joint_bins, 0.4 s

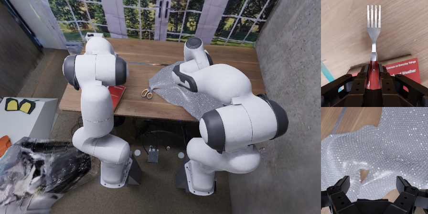R joints -8 -15 21 -144 -10 140 41, 479 -168 247, 22 -16 -96, -89 -43 -14, 80. L joints -16 23 28 -124 -18 143 8, 550 371 79, 0 0 -100, -48 -88 0, 15. Camera -197 -14 1095, 47 3 -88, 7 -100 1

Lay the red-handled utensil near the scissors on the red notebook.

128 128 128 128 128 128 128 242 118 101 139 87 137 145 107 0
